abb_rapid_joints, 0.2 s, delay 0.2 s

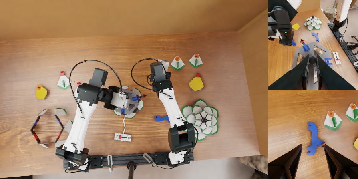R joints 12 121 89 -36 18 22, 488 -203 73, 45 -22 -87, -28 -95 10, 56. L joints -20 115 116 -88 49 86, 323 0 254, -20 -72 -66, -96 28 -2, 16. Camera 271 -28 1115, 12 -2 -99, -4 -100 1
T_ROB_R: MoveAbsJ [11.9,120.6,89.3,-35.7,17.6,22.4], vmax, fine, tool0;
T_ROB_R: g_MoveTo 56.3;
T_ROB_L: MoveAbsJ [-20.4,114.6,116.5,-87.8,49.3,86.1], vmax, fine, tool0;
T_ROB_L: g_MoveTo 15.8;

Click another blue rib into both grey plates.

T_ROB_R: MoveAbsJ [11.9,121.7,90.4,-35.3,18.5,22.3], vmax, fine, tool0;
T_ROB_L: MoveAbsJ [-19.9,116.6,117.8,-88.0,51.4,85.9], vmax, fine, tool0;
T_ROB_L: g_MoveTo 0.0;
